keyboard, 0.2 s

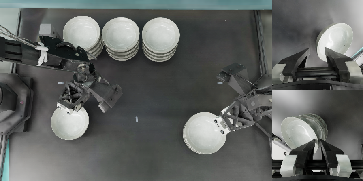R 235 691 93, -35 92 -16, 80 38 45, 9. L -185 746 158, -19 92 -34, -46 -39 -80, 37. Camera 799, -1 96 26, 100 1 0

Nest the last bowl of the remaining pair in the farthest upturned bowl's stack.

R> d1 f1 x9 L> d1 f1
